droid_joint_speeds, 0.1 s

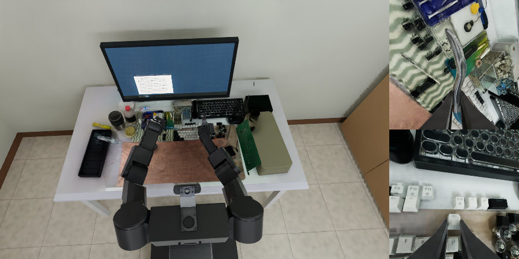R joints -50 -1 37 -34 -16 -23 43, 684 -134 18, 66 -19 -73, 1 -97 26, 16. L joints 54 -10 -32 57 95 67 -22, 658 166 97, 54 -14 -83, 71 -45 53, 10. Camera -165 -21 1294, 55 -2 -84, -5 -100 -1

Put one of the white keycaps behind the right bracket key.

[0.00, 0.00, 0.00, 0.00, 0.00, 0.00, 0.00, 0.88, 0.00, 0.00, 0.00, 0.00, 0.00, 0.00, 0.00, 1.00]
